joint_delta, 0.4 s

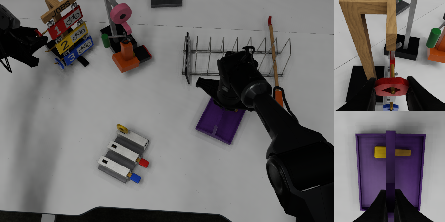R joints 21 118 -88 -6 60 46, 400 -177 107, 11 -5 -99, -38 -92 0, 8. L joints 18 113 -80 -70 49 101, 507 300 205, 65 -52 -55, -62 -78 -1, 30. Camera 4 -54 954, 40 3 -92, 7 -100 0

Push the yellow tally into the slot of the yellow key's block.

R482482525526472265492 L500500500500500500470
